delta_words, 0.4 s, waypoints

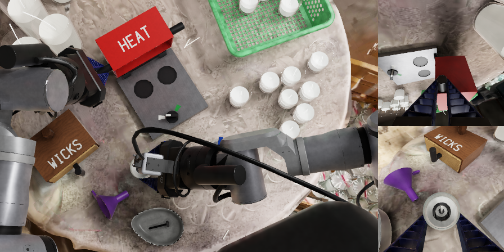R -103 1006 106, -76 65 5, 7 0 100, 47. L -186 908 304, 22 90 39, -51 -23 83, 17. Camera 1044, 0 98 20, 100 0 0

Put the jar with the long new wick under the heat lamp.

R right 12 up 46 away 26 tipaway 0 close 45 L right 0 tipaway 0 close 17
